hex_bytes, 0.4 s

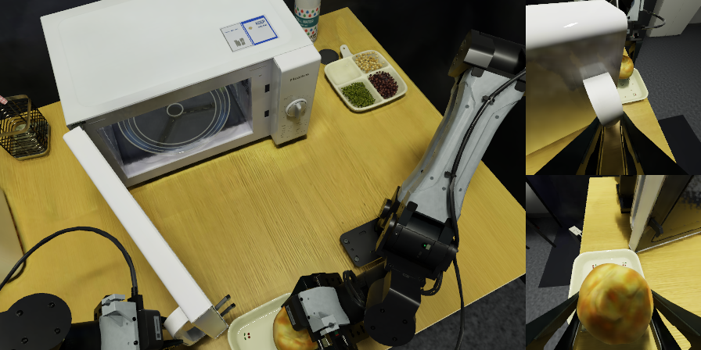R 54 634 78, -72 64 -28, -37 -1 93, 75. L -127 550 62, 80 57 21, 26 -2 -96, 23. Camera 716, 0 87 49, 100 0 0

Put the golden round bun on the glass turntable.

80D7FA8008007F4815407800800800800800800FFF
